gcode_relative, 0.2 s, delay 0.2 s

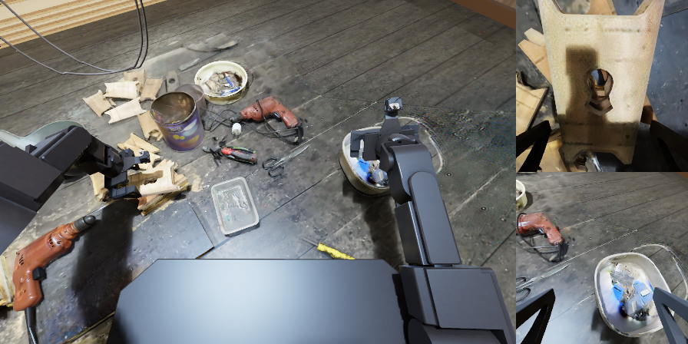R 600 -274 303, 83 -9 -55, 0 -99 17, 99. L 551 406 135, 7 -20 -98, -95 -30 -1, 99. Base. Camera 217 24 769, 50 0 -87, 0 -100 0

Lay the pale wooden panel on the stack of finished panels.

T1 G91 G1 X0.0 Y0.0 Z0.0 A0.0 B0.0 C0.0 S99.2
T2 G91 G1 X-1.1 Y0.9 Z-3.6 A0.2 B0.2 C0.2 S98.9
